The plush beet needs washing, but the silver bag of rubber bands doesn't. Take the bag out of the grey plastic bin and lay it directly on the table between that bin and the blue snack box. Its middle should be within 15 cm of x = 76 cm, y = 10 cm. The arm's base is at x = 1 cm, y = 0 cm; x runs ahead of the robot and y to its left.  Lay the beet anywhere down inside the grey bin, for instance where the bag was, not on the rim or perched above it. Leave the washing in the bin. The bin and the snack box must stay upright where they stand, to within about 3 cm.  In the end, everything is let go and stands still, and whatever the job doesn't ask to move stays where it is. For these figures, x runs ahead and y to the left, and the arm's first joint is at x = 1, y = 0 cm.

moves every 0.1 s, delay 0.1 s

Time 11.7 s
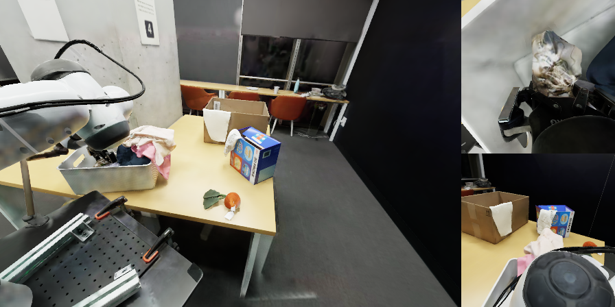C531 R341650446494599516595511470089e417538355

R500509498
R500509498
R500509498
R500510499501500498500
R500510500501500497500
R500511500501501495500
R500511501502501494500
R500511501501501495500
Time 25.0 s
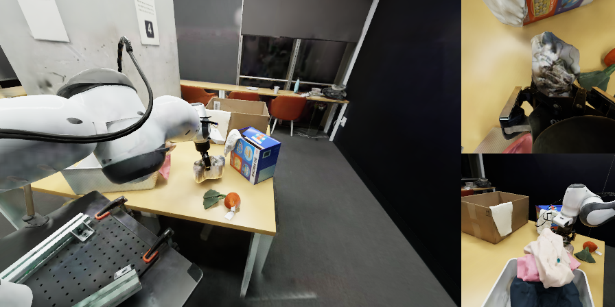C531 R478643445514599509533504406084e450538328

R496533505
R496531505
R495529505
R495526505
R495524504
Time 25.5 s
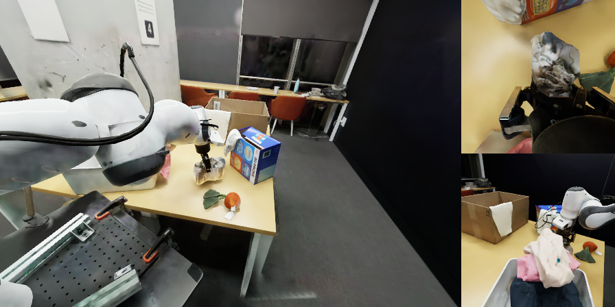C531 R478645446514599509533504406084e450540329

R495523504
R495523504
R494522503
R495517502
R498509502
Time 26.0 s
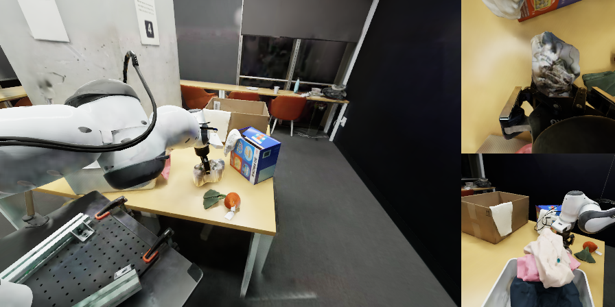C531 R477650446515598510532505405084e450543330

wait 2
R499501498
R499501498
R499500498
R499500498
R499500498
R499500498
R499500498
R499500498
R499500498
R499500498
R499500498
R499500498
R499500498
R499500498
R499500498
R499500498500500501514
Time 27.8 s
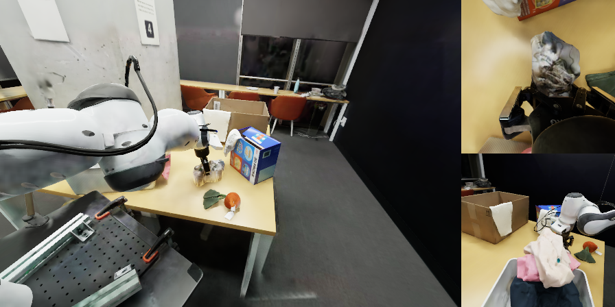C531 R477651447515598511532506405084e449544330

R499500498500500501505
R499500498500500501505
hold
hold
hold
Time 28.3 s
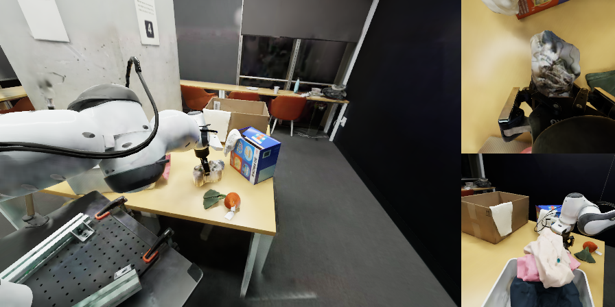C531 R477652447514598511531506405089e450545330

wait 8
R499486499
R497473498
R494454495500501499500
R493437491499502498500
R497427483498507496500
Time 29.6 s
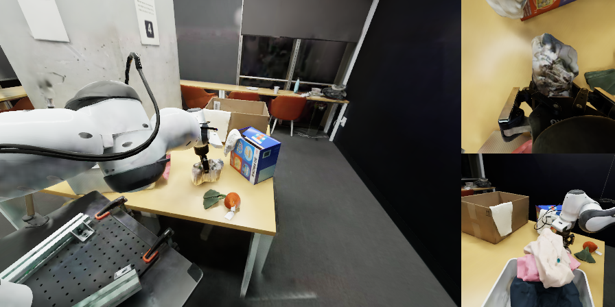C531 R476646447513598512532508405089e451541328

R500424474497512495500
R505443470497518494500
R509463469497522494500
R511481470498524493500
R513491472498526493500
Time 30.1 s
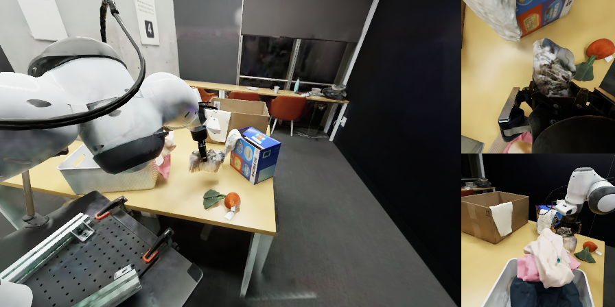C531 R477625441519598508516506401089e452527322

R518496471499526493500
R522495471499527492500
R526493470499527491500
R527491469499527490500
R527492469499527490500
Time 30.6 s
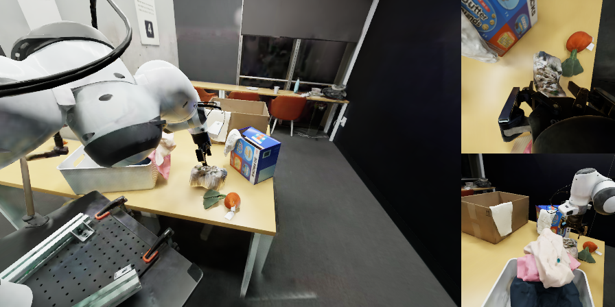C531 R482626432525597500484504401089e452522320

R526494469499526490500
R526496469499526490500
R525496469499526491500
R524497471499527491500
R522497473499527491500
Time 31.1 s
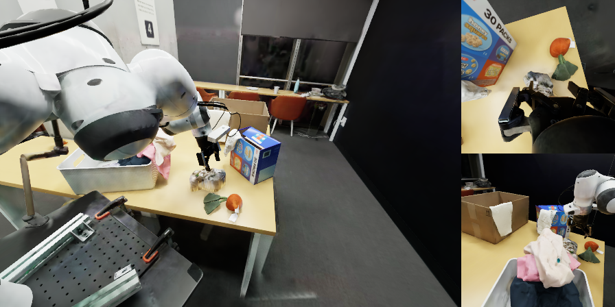C531 R491626421532594489454505411089e452518319

R519498477499527491500
R517499481499527492500
R520507480499523493500
R523512481500520494500
R521514484500515495500
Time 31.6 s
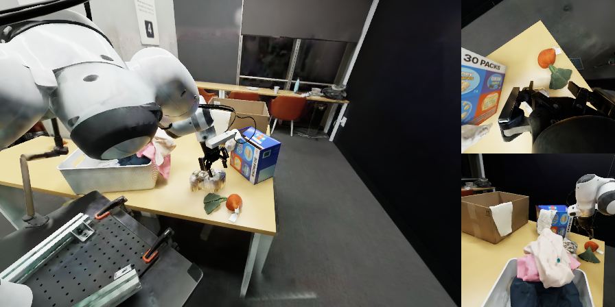C531 R498628410534591477430509429089e452518318

R518517489500512496500
R513518495500509497500
R510519500501507498500
R509519504501506498500
R508518506501505498500
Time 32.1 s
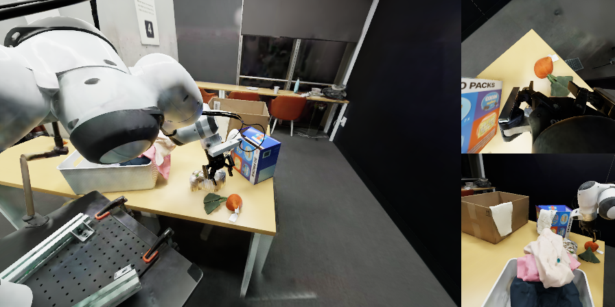C531 R503634403534590472422510438089e452520318

R508516508502504498500
R508515509502503498500
R508513509502503498500
R509513509502502498500
R509513509502502498500
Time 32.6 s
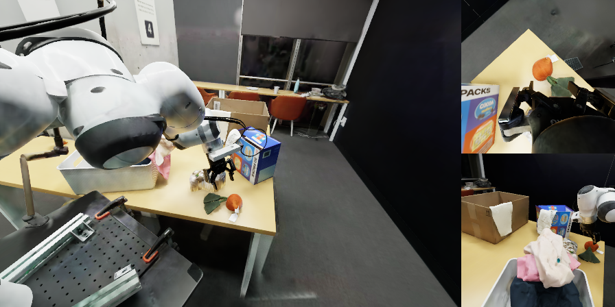C531 R504638401533589470420509441089e453522319

R507511510502502498500
R506509512502501497500
R505507513503501497500
R505505513503501497500
R506505513502500497500
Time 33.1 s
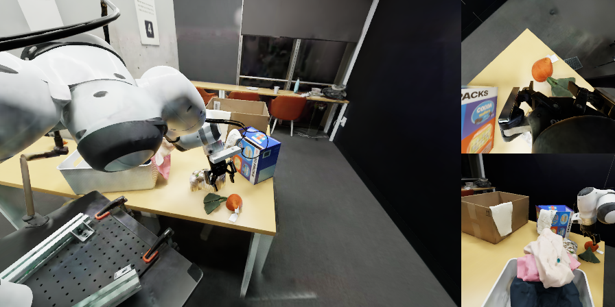C531 R505640400532589469419509442089e453523319

R506505512502500497500
R505505510
R504504507
R503502504
R502501501
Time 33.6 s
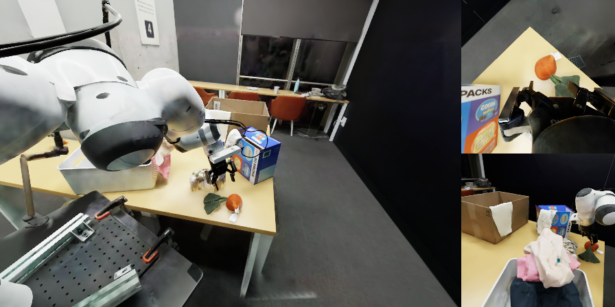C531 R506641403535589471419512442089e453525321

hold
hold
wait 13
R498489500500492504500
R496479501500485507500
R494470503501478509500
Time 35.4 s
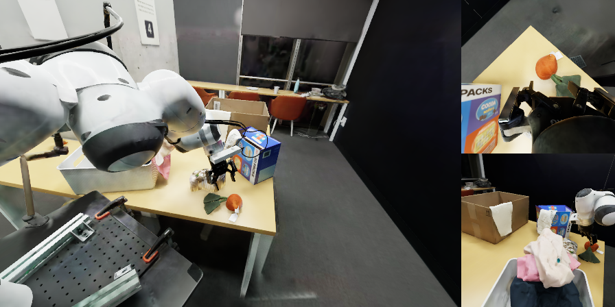C531 R506641404534590472421512440089e453525320

R492463503500475510500
R486464505500474511500
R480468507499473511500
R473477511499473512500
R468484514499473512500
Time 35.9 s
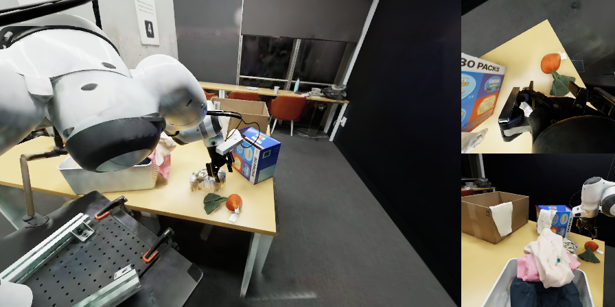C531 R503631408531594484441505420089e455519314

R463491519499473513500
R460494523499473513500
R470496517500481510500
R469498520500481510500
R466500523500480512500
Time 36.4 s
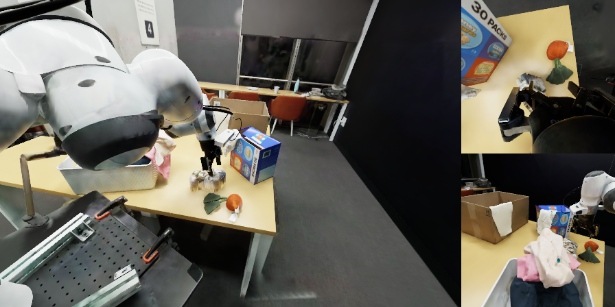C531 R492627415524597492467500406089e455518312

R472502519500484511500
R471502522500482511500
R470503524500479512500
R468505527500477513500
R469506527500479513500
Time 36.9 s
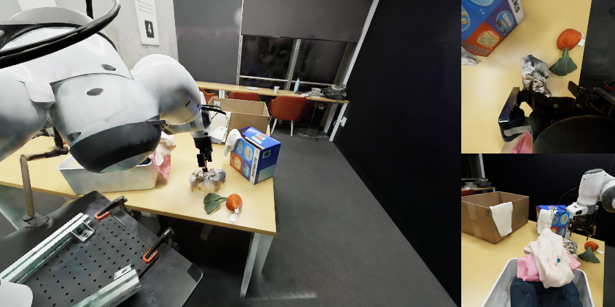C531 R481627422516599496490498401089e455520313

R474507525500482511500
R479508521500485510500
R484508518500488509500
R487508515500490508500
R489507514500491508500
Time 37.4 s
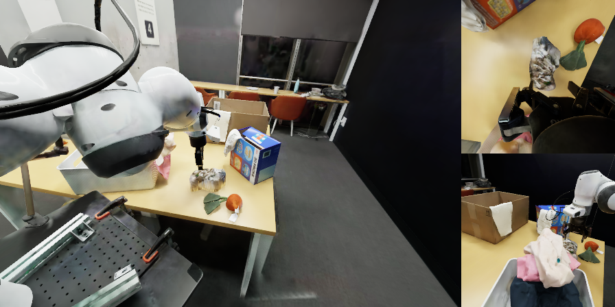C531 R473629428509600499510499401089e455524316

R490506513500492507500
R490505513499493507500
R490505513499493507500
R490504512499494506500
R492503510499496506500
